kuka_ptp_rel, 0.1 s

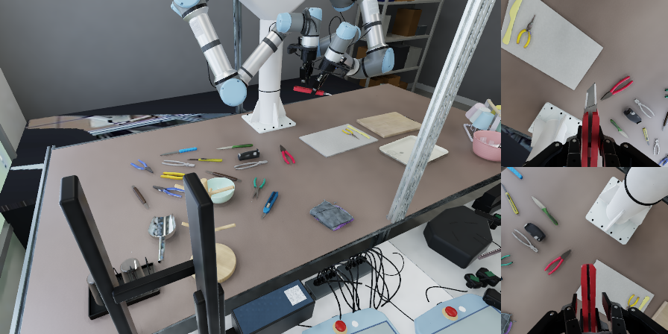R joints 26 -27 114 -137 106 -143, 328 5 343, 0 -1 -100, -56 83 -1, 46. L joints -41 -143 -108 -60 -137 -95, 371 34 310, -28 -19 -94, 56 -83 0, 27. Camera 1445 -870 789, -74 38 -56, 45 89 0

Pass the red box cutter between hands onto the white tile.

R: PTP_REL {A1 0.01, A2 -0.05, A3 0.06, A4 -0.01, A5 0.07, A6 -0.26}
R: GRIP(72.9)
L: GRIP(0.3)
